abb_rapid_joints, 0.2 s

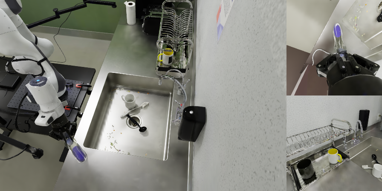R joints -22 -10 -32 -150 -26 164 22, 324 -409 256, 22 -34 -91, 82 57 -2, 23. Camera 751 -725 1194, -9 56 -82, 99 16 0
MoveAbsJ [-22.2,-9.8,-32.1,-150.2,-26.0,164.4,22.1], vmax, fine, tool0;
g_MoveTo 23.4;

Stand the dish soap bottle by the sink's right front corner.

MoveAbsJ [-21.8,-8.6,-32.4,-149.8,-25.7,167.2,22.3], vmax, fine, tool0;
g_MoveTo 0.0;
